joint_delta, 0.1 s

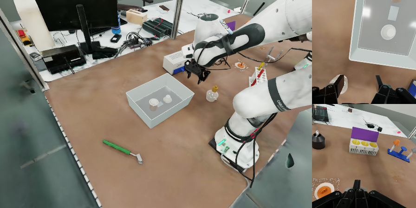R joints 53 -20 25 -153 -49 111 109, 254 -241 267, 76 -34 -56, -21 -94 29, 0. L joints -13 -31 11 -166 -3 138 -101, 337 490 187, 4 -12 -99, 98 18 2, 64. Camera -57 1133 788, 48 -45 -76, -62 -78 7

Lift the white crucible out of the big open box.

R483445424472522556423500 L537589501534533549466499
